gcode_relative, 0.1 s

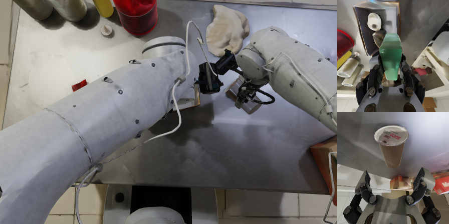R 434 -274 101, -20 -21 -96, 73 -69 0, 120. L 396 -2 229, 0 0 -100, -99 -17 0, 31. Camera 299 2 861, 9 -2 -100, 2 -100 2

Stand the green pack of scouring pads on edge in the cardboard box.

T2 G91 G1 X0.9 Y-0.3 Z-8.7 A0.0 B0.0 C0.0 S0.0
